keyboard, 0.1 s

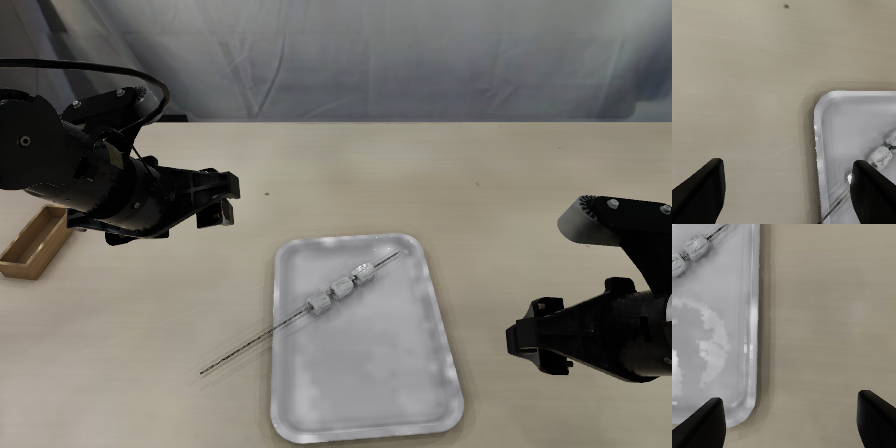R 186 364 216, -28 86 44, 96 25 11, 69. L -157 339 349, 22 82 53, 97 -25 -1, 69. Camera 491, -1 71 71, 100 2 0

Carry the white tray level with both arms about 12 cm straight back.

R> a9 f12 s2 k4 l1 x1 L> d14 f18 w3 k3 j1 x1
